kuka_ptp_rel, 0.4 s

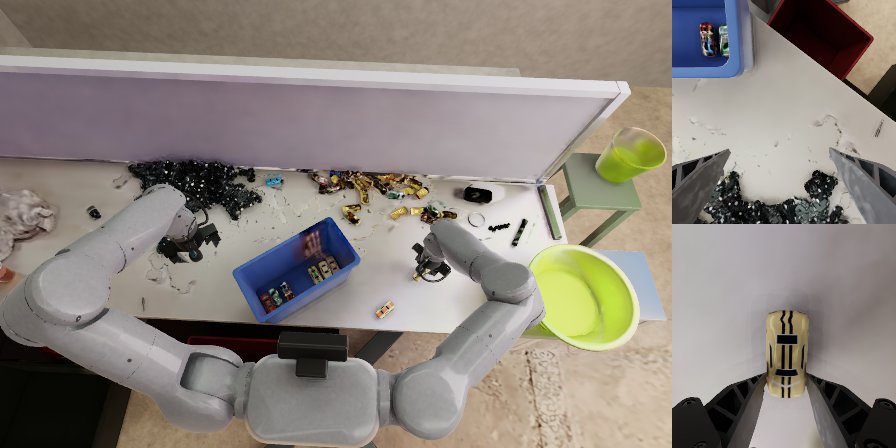R joints 1 -43 -47 -75 -2 -19 44, 416 -331 29, -1 0 -100, 69 73 -1, 30. L joints 112 51 -84 -106 -12 -36 -40, 351 357 261, 0 0 -100, -57 82 0, 82. Camera -13 -34 1224, 44 1 -90, 5 -100 1

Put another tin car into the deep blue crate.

R: PTP_REL {A1 12.28, A2 1.77, A3 1.85, A4 -15.57, A5 1.29, A6 2.47, A7 10.66}
R: GRIP(0.0)
L: GRIP(82.6)
